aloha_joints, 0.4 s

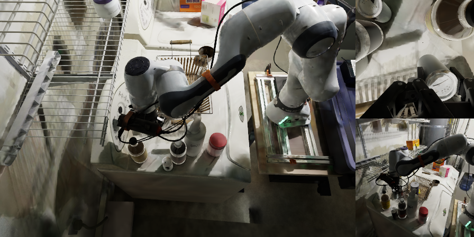R joints 13 20 5 -98 2 121 121, 630 212 145, 2 8 -100, 97 -24 0, 41. Camera 497 575 965, 2 -45 -89, -100 -3 -1
[0.226, 0.348, 0.086, -1.712, 0.039, 2.107, 2.118, 0.47]

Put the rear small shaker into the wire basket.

[0.226, 0.308, 0.086, -1.651, 0.042, 2.005, 2.123, 0.01]
